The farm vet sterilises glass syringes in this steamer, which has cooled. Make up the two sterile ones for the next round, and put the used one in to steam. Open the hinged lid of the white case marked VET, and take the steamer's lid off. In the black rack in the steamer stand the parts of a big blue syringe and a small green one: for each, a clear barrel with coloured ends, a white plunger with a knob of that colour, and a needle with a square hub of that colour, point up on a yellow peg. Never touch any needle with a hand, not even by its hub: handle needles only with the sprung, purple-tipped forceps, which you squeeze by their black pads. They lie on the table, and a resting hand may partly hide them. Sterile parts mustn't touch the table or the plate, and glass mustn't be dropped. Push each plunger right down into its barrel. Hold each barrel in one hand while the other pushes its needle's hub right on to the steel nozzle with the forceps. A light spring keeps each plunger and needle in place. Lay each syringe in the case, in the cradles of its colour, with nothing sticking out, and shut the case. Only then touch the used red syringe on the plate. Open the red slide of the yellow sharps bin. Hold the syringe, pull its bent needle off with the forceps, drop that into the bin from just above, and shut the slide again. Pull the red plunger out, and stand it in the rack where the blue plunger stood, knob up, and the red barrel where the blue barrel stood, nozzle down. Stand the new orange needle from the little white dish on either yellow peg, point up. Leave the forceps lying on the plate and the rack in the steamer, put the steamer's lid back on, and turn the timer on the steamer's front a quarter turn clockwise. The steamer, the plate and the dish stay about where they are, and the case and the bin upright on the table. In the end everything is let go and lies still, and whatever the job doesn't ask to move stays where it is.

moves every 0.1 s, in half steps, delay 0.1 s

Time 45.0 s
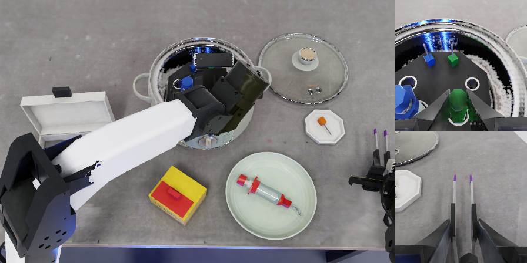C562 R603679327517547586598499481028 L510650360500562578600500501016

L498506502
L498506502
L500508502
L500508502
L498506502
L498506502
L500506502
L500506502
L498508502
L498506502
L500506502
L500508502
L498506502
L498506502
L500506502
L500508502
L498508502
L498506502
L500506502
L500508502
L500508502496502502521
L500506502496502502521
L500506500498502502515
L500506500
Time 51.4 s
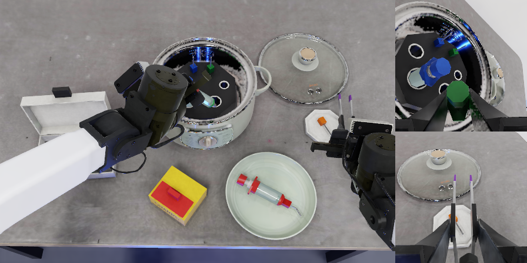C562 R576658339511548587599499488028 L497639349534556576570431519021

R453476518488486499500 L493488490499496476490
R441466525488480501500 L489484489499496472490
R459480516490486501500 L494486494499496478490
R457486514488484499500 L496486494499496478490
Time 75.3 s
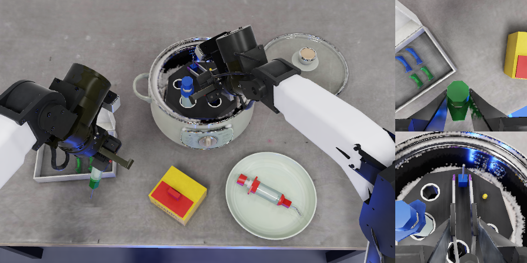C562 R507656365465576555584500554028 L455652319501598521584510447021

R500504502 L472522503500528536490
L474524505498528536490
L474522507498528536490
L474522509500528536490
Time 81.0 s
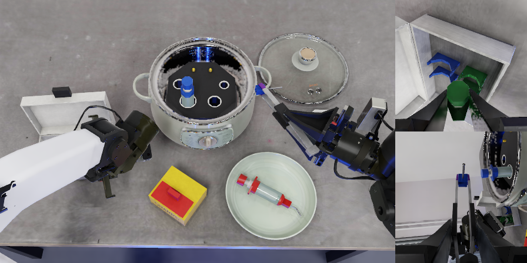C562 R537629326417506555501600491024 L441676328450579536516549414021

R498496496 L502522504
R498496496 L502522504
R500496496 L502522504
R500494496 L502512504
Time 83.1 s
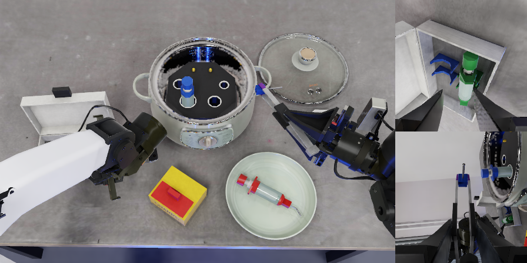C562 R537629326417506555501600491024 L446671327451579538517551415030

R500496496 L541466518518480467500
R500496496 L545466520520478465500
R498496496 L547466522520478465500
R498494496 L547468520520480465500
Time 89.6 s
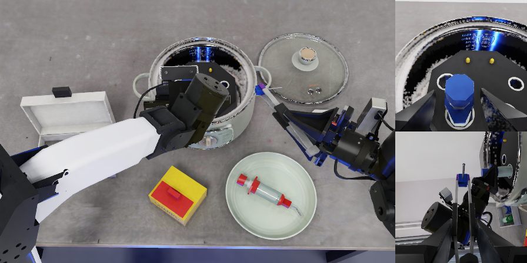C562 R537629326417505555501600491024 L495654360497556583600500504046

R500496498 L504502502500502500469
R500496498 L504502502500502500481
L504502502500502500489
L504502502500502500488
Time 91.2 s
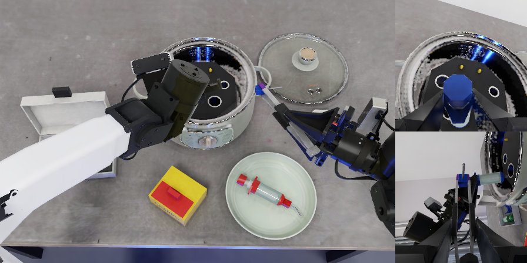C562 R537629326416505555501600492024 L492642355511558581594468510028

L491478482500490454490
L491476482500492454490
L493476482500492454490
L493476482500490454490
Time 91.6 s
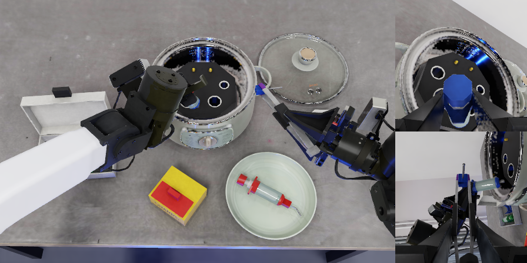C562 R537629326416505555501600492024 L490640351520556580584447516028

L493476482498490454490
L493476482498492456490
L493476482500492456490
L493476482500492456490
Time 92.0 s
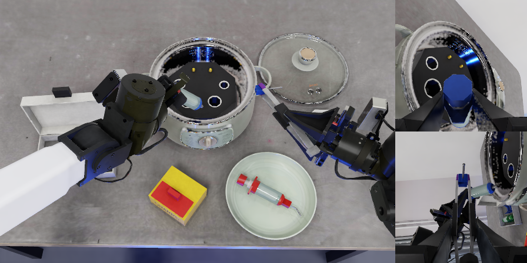C562 R537629326416505555501600492024 L488638348530552580566428522028

L493474482500490454490
R480500497 L493474482500490454490
R462500496 L491474482500492454490
R454500496500500502490 L491474482500492454490
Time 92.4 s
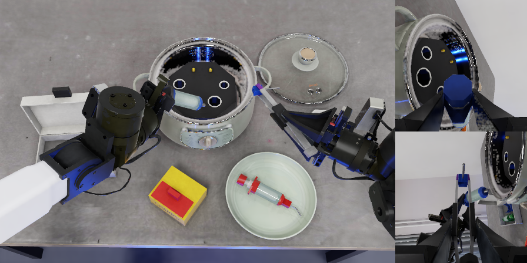C562 R535628325416505553501600492024 L486636344537545581544414527028

R456502498 L491474482500492454490
R460502498498502504490 L493474484500492458490
R468502500 L493476486500494464490
R474500501 L495476488500496470490
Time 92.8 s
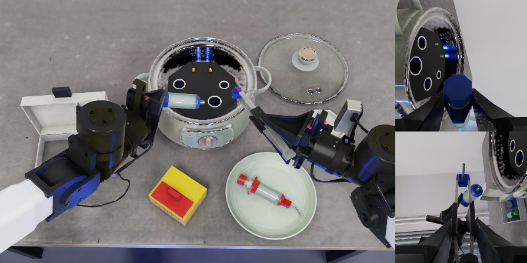C562 R525629324415504552500600492024 L484634340544535583517406531028

R484500501 L498480494501496480490
R488500503 L498482494501498482490
R486498503 L496486494501498484490
R484498501500502504490 L498484492501498482490
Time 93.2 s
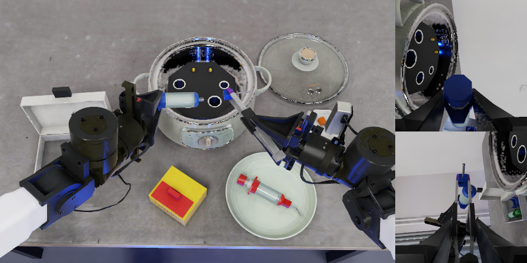C562 R522629323415504553500600492024 L484633339545532583507406533028

R486498501 L498482494503496482490
R486500501 L498482492503498484490
R486500501 L498482492503498484490
R492500502 L498484494501498488490
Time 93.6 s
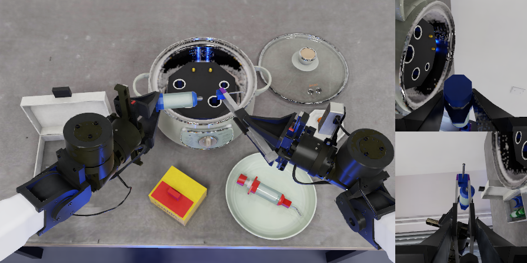C562 R520628323415503553499600492024 L483632338546529584499406533028

L500486498502500494490
L502488498
L502488498
L502488498
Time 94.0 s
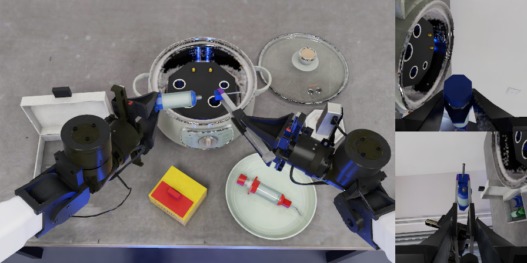C562 R519629323415503553499600492024 L483632337546528584496406533028

L502488498
L502488498
L500490500
L500492500
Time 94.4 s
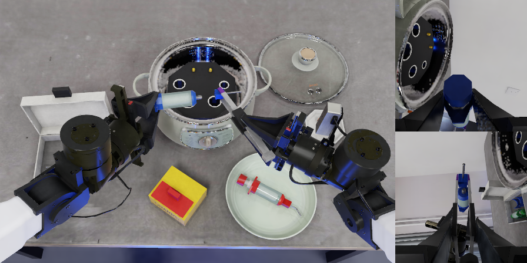C562 R519629323416503554498600492024 L483631337547527584496406533028

L500496500
hold
hold
hold
L500496500
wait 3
R494500498
R488500497
R492500498
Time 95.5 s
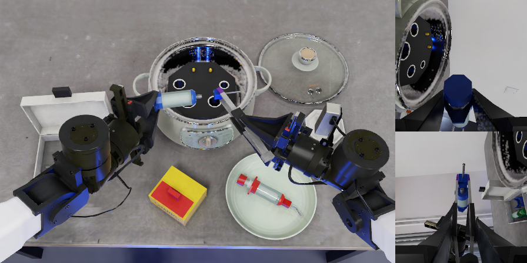C562 R518628323415503553498600492024 L483630337547527584495406532028

R492498498
R488498499500502498490
R492500498
R492502498
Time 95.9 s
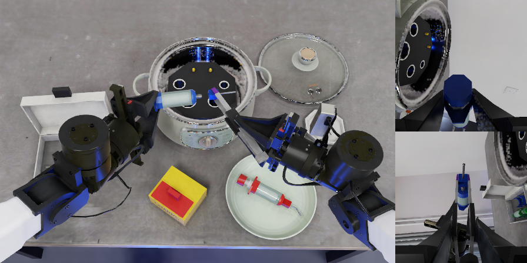C562 R516628323416503554498600492024 L483630337547527584495405532028

R490502499
R492502498
hold
hold
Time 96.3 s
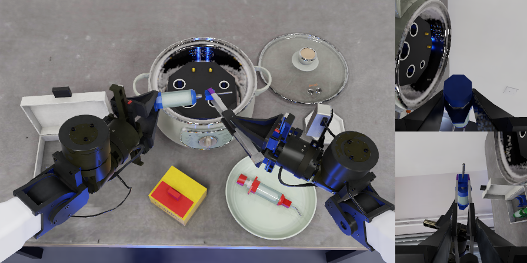C562 R514628322416503554498600492024 L483630337547527584495405532028

hold
hold
hold
hold
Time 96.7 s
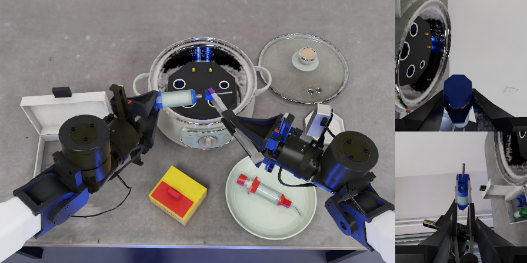C562 R514628323416503554499600492024 L483630337547527584495405532028

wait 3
R500500500500502498490
R498498498
R496496498
R494496498
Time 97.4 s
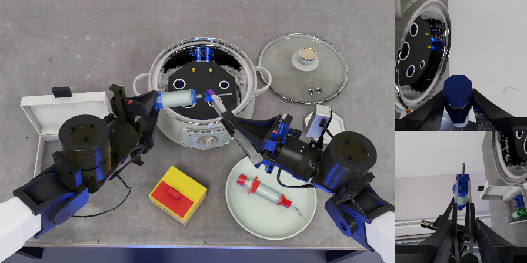C562 R514628322416505555500600491024 L483630337547527584495405532028

R492496500
R492496500
R490498501
R488498499
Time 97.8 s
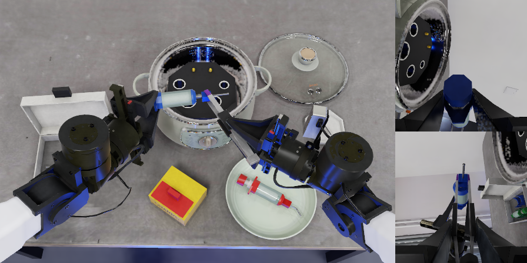C562 R512628322417505555500600491024 L483630337547527584495405532028

R484498497
R482498497
R482498495
R482500495 L504500498
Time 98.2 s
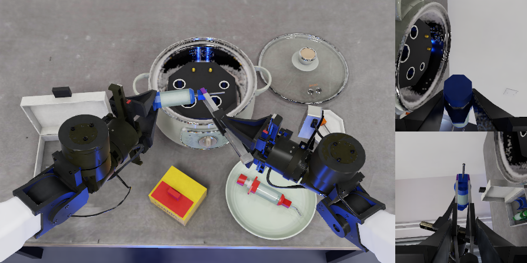C562 R510628323418504556500600492024 L482630338545527585495405532028

R486498495 L504500498
R494500496 L504500498
R496500494 L506500498
R496498494 L506500498
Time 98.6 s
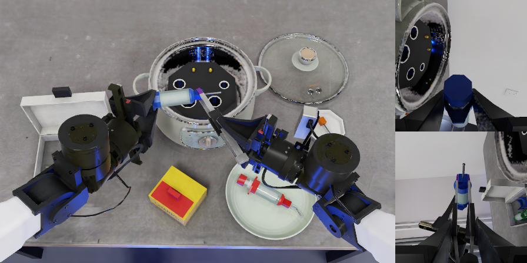C562 R509628323418505557500600492024 L482630338545527585495405532028

R496500494 L506500498
R496500494 L506500498
R496498494 L506498498
R502498494 L506500498
R506500496 L504500498
R506500496 L504500498
R504500496
R502500496
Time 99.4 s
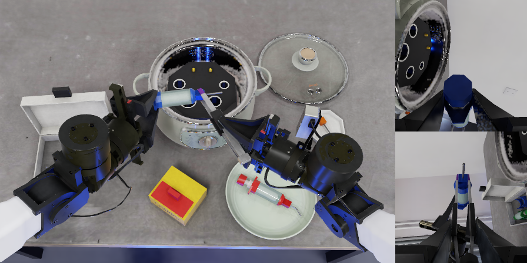C562 R510628322417504556500600492024 L483630338546526585495405532028

hold
hold
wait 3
R498500498500500500514
hold
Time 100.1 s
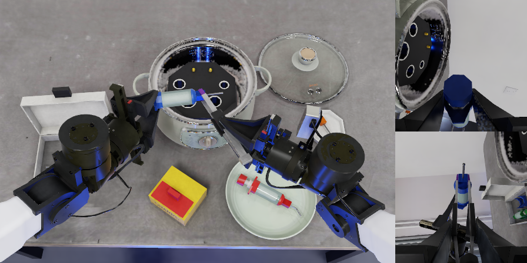C562 R510628322417504555500600492025 L483630337547526584495405532028

L496500502
R502502502500500500491 L492500504
R500500500500500500490 L492502504
R500500500502500500494 L492502504
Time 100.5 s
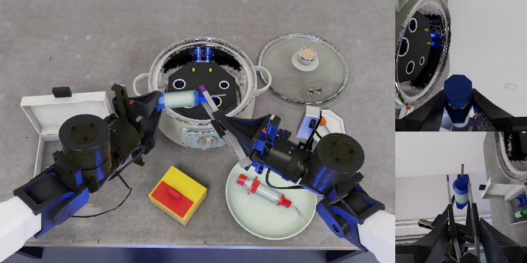C562 R510628322416505555500600492029 L484630337549526583495406532028

L492502504
L492502502
L492502502
L492502504
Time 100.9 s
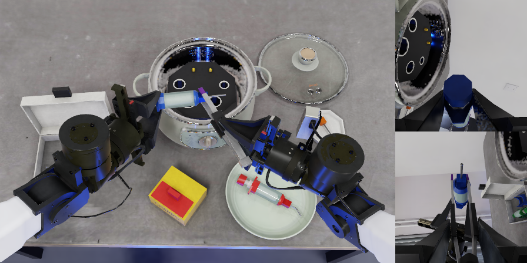C562 R510628322416504555500600492028 L484630337549526583495406532028

L490502505
R507498490 L490502505
R515496477 L492504504
R519496471 L492502504
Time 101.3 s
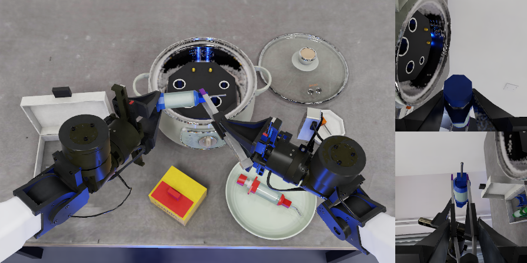C562 R511628320416504555500600493028 L484630337549526583495406532028

R516500469 L490502505
R534518490501498484500 L484508497501504514490
R551534511506496470500 L476512491501514526490
R557544519508494462500 L473516487500522534490
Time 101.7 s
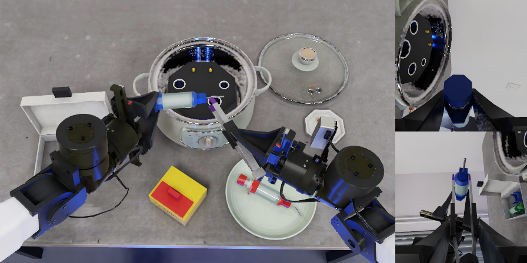C562 R518630318417509555508600495028 L482630336550529582503405532028

R555544515510492459500 L475518485500526536490
R557542515510490459500 L475520483500526538490
R557544515512490459500 L475520483500526538490
R557544515512490459500 L473520483500526538490
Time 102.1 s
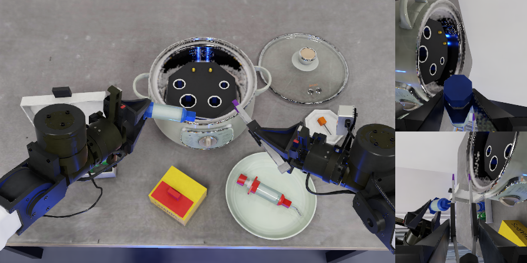C562 R528636321419525553530595501028 L478632334555539573525408530028

R557544515510490459500 L473520483500526538490
R559542515510490459500 L473520483500526538490
R559542513512490459500 L471518485500528538490
R559542513512488459500 L469518486500528538490
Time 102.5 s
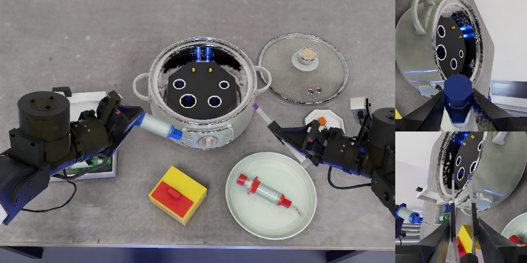C562 R541645326426543552556582510028 L473634330557553562553418522028

R559542515512488459500 L469520484500526538490
R561542517510490459500 L469522484500526538490
R561542517510492457500 L469520486500528538490
R563540519512492457500 L469518488498528538490
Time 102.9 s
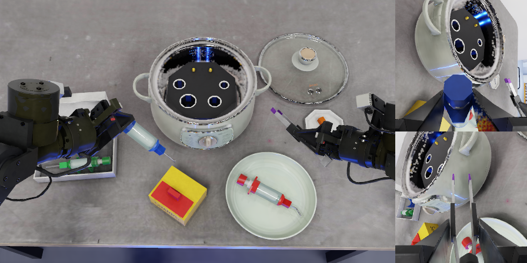C562 R552653329436558551574565519028 L468637328554566553573432510028

R563540519512492459500 L467518488498528538490
R563540519510492459500 L465520488498526538490
R563540519510492459500 L465520488498526538490
R563540519510492459500 L464520492500526538490
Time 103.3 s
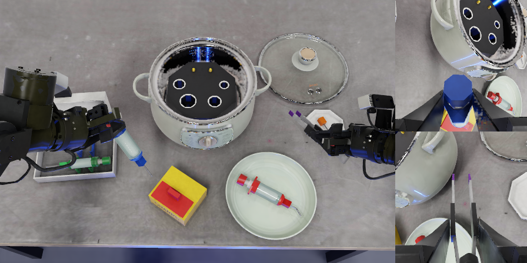C562 R564661333450569553587542527028 L464639326547577543587450496028

R565538521510492459500 L462522492500526538490
R561532521512494461500 L464520494498524536490
R551526519510494467500 L468518496498520532490
R541524516507496474500 L472516495499516528490
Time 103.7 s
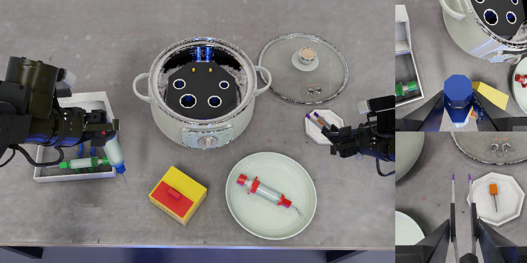C562 R574667337463575555592521533028 L459641326538585537593466482028

R524514509503498484500 L480512497499510518490
R518514505503498490500 L484510497499508514490
R516518503502498492500 L484510499499506514490
R516520503502500492500 L482510499499506514490
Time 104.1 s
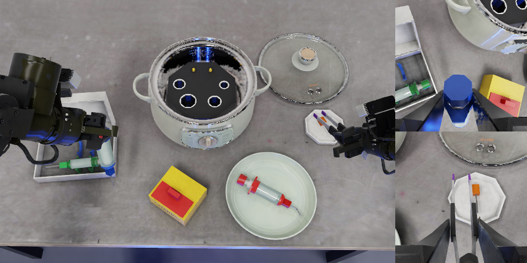C562 R579671338471577557593509536028 L456643326531589534594477474028

R512516503502500494500 L486508499499504512490
R512514503502500494500 L486508497497504512490
R512514503500500494500 L486508497497504512490
R510514503500500494500 L486508497499504510490
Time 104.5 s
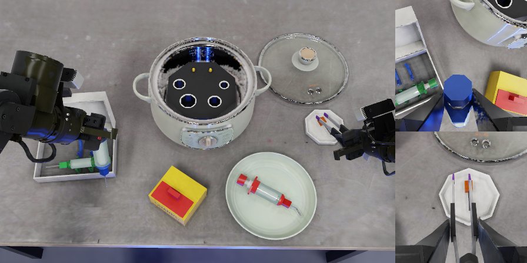C562 R581673339473577558593505537028 L455644326528590533594482471028

R510514501500500494500 L488508499499504510490
R508508502 L490508499498502508490
R504504500 L490506497498500506490
L492506496
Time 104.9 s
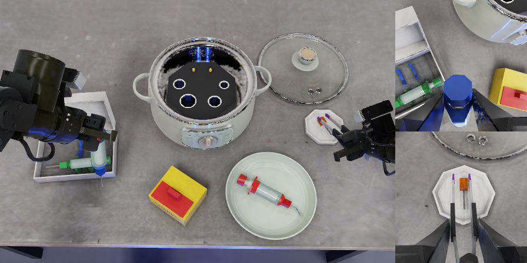C562 R582675340476578558593501537028 L454644326526591533593485468028

L492506496
L492506496
L492506496
L492506496
L494504496
L496504498
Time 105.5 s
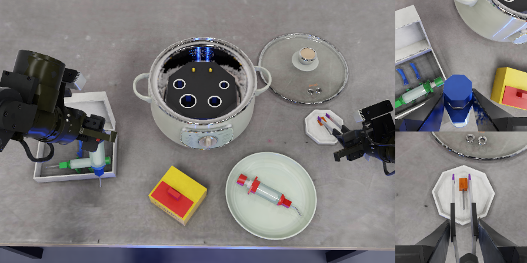C562 R583675340476578558593501537028 L454644326525591532594486468028

hold
hold
R502512500498504504500 L488508503499508514490
R502524500498508506500 L478516505497518526490
R500524502500506504500 L474518507500526534490
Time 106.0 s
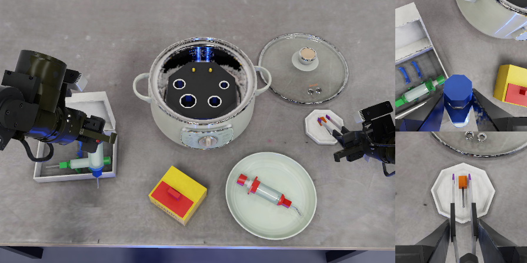C562 R583677339476578557593503536028 L453646326522593531593490465028

R500514506 L476518507500528536490
R500504506 L479518511500528536490
L479518513500528536490
L481518513500528536490
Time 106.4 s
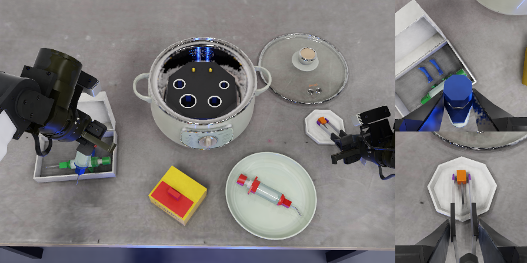C562 R583680339476578558594504534028 L448650328503596528584512447028

L483520515500528536490
L485520517500528536490
L485520519502528536490
R498498502500500500494 L487522519500528536490
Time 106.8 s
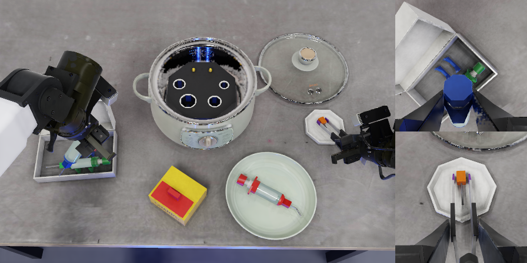C562 R583679340476578558594504534028 L445654330487595529568529433028

R498500500500500500494 L487524519500528536490
R500500500 L489524519500528536490
L491522518500528536490
L493522520500528536490
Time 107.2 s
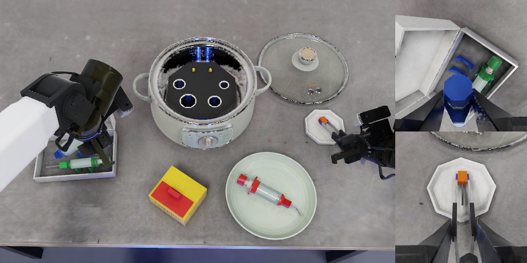C562 R583679340476578558594504533024 L444658333474591531550540423028

L493522520500526536490
L493524520502524536490
L493524518502524534490
R500486500 L491530516501518526490
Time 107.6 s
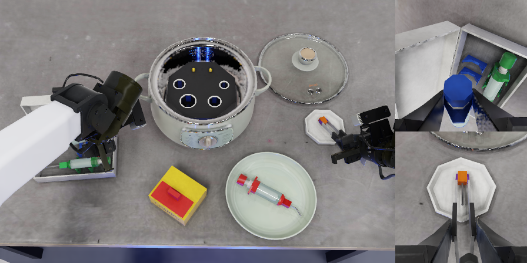C562 R583679340476578558594504533024 L443664337460583538523549416028

R500474500 L491532514501512516490
R500474500 L493528510501506510490
R500480500 L492522508500502506490
R498486498 L492520506
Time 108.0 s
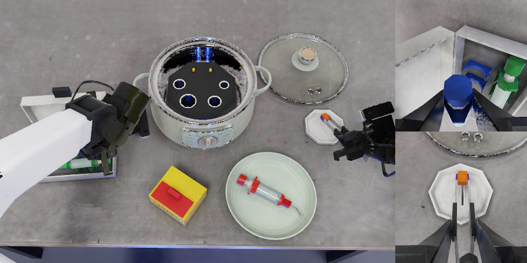C562 R583676340477578558594503533024 L443670339457581540515550415028

R498486498 L492518504
R500488498 L492516502
R500488498 L492516502
R500488500 L492516502
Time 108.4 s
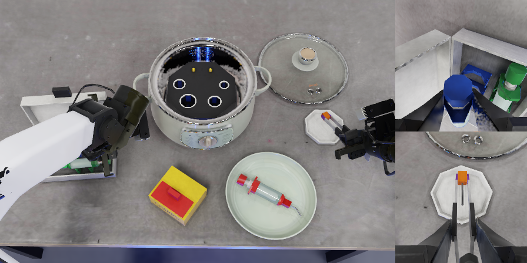C562 R583674340476578558594504533024 L442672339457581540515550415028

R500488500 L492516502
R500490500 L494510502
R498494498 L494504500
L496502500
